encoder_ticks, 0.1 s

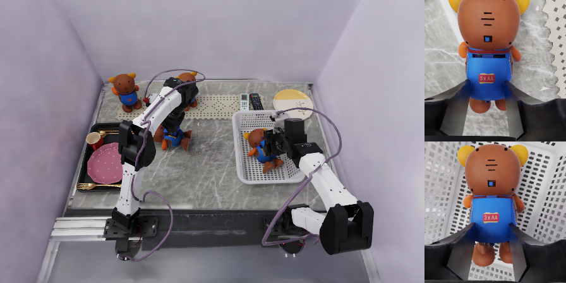R joints 7 65 44 -26 -9 -6, 291 -246 122, 65 23 -72, 30 -95 -4, 45. L joints -28 128 123 -91 -29 -99, 388 163 120, 13 47 -87, 94 -33 -4, 45. Camera -171 12 948, 51 -2 -86, -2 -100 2
2126,2785,2546,1747,1949,1982,45,1731,3507,3445,1009,1722,923,45

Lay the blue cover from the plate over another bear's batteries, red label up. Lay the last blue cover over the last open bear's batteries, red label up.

2131,2784,2528,1763,1955,1983,40,1731,3509,3423,1025,1733,924,40
